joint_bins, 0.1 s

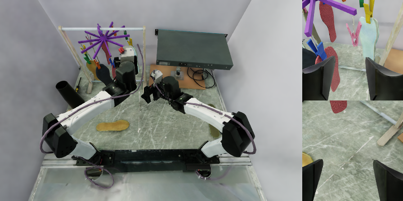R joints 39 85 58 5 -10 4, 332 3 207, 61 70 -37, 72 -68 -12, 82. L joints -43 86 75 8 -54 0, 409 118 357, 98 19 -2, 19 -98 -3, 49. Camera -123 6 856, 52 -3 -85, -2 -100 2

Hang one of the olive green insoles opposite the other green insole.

122 122 126 117 126 128 246 128 128 127 129 128 129 148
